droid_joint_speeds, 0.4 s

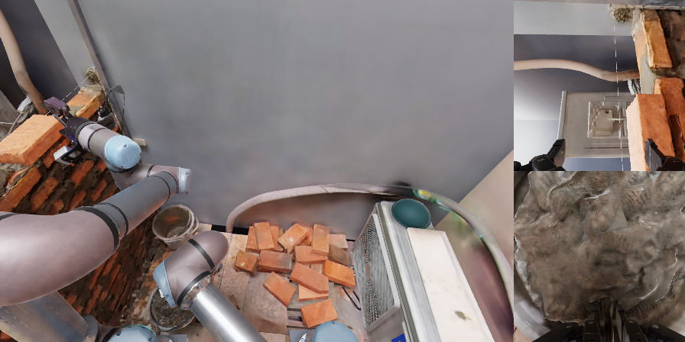R joints 136 -4 79 -163 -96 110, 350 270 155, 5 -11 -99, 89 45 -1, 21. L joints 81 -83 114 -210 -23 -91, 548 535 1090, 53 85 0, 0 0 -100, 88. Camera -100 -26 1534, 69 -5 -72, -4 -100 3

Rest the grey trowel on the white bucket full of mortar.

[0.00, -0.04, 0.04, 0.00, 0.00, 0.00, 0.55, 0.00, 0.00, 0.00, 0.00, 0.00, 0.00, 0.00]
